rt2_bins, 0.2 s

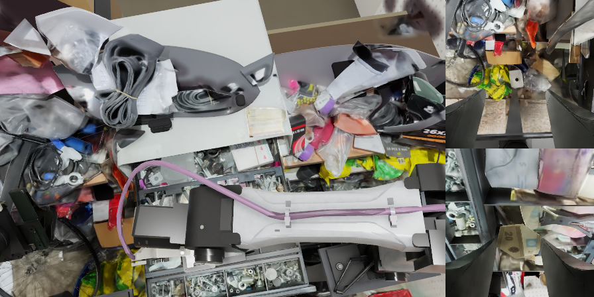R 90 -16 1263, 7 6 -100, 100 -3 7, 50. L 174 310 1345, 74 -5 -67, -2 -100 5, 68. Camera 1 -9 1916, 37 -4 -93, -19 -98 -4

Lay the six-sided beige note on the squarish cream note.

0 144 122 154 127 128 128 140 128 128 128 128 128 128 54
